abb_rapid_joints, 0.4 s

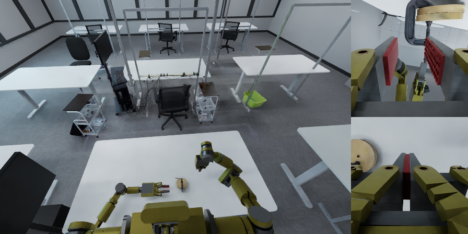R joints -38 86 -142 112 58 -130 -98, 396 -241 198, 1 0 -100, 1 -100 0, 0. L joints -84 -83 117 -99 -89 63 -104, 315 15 76, -1 -100 -7, 98 0 -19, 30. Camera -55 -27 1261, 70 -5 -72, -7 -100 0
T_ROB_R: MoveAbsJ [-37.7,86.0,-142.1,112.1,58.2,-130.4,-98.0], vmax, fine, tool0;
T_ROB_R: g_MoveTo 0.0;
T_ROB_L: MoveAbsJ [-83.9,-82.5,116.7,-99.4,-89.3,63.3,-103.6], vmax, fine, tool0;
T_ROB_L: g_MoveTo 30.3;

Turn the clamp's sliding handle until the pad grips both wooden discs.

Stop;
